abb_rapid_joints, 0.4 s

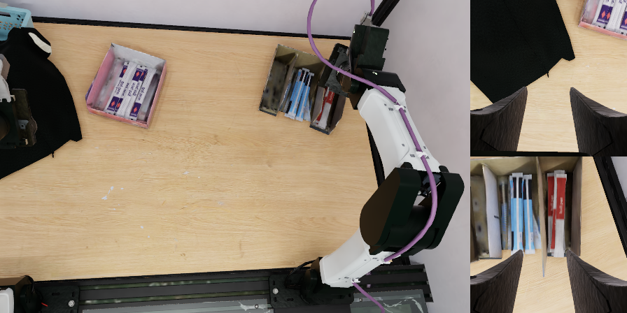R joints -5 104 85 -27 13 11, 472 -383 176, 67 -28 -69, -38 -92 1, 48. L joints 1 68 56 -31 2 1, 329 305 204, 75 -1 -66, -1 -100 0, 47. Camera 2 0 853, 37 -16 -92, -6 -99 15
T_ROB_R: MoveAbsJ [-5.5,104.2,84.9,-26.5,12.7,11.1], vmax, fine, tool0;
T_ROB_R: g_MoveTo 48.3;
T_ROB_L: MoveAbsJ [0.9,67.9,56.4,-30.7,1.7,0.5], vmax, fine, tool0;
T_ROB_L: g_MoveTo 47.5;

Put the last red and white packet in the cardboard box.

T_ROB_R: MoveAbsJ [-5.3,104.5,85.0,-26.8,12.4,11.5], vmax, fine, tool0;
T_ROB_R: g_MoveTo 48.1;
T_ROB_L: g_MoveTo 48.0;
